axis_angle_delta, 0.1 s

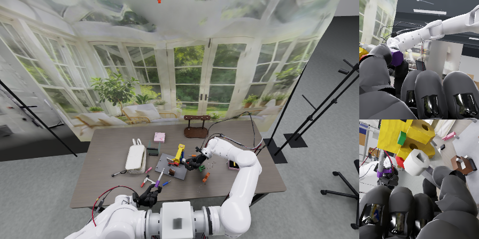R 396 -68 187, 33 79 -52, 93 -38 1, 7, tips -9 -141 202, -1 -148 191, -10 -118 108, 4 -116 106, 15 -113 97. L 237 128 237, 70 -44 56, -34 -90 -27, 16, tips -9 144 196, -1 155 181, -8 128 111, 4 125 96, 20 119 86. Camera -103 -8 1268, 65 -3 -76, -5 -100 -1

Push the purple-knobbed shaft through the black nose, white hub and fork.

right position: 0.0 0.0 0.0; rotation: 0.32 -0.22 -0.92 0.1; gripper: 0.0; thumb: 0.0 0.0 0.0; index: 0.0 0.0 0.0; middle: 0.0 0.0 0.0; ring: 0.0 0.0 0.0; little: 0.0 0.0 0.0
left position: -0.1 -2.3 -0.5; rotation: -0.84 0.55 0.03 5.8; gripper: 0.0; thumb: 0.0 0.0 0.0; index: 0.0 0.0 0.0; middle: 0.0 0.0 0.0
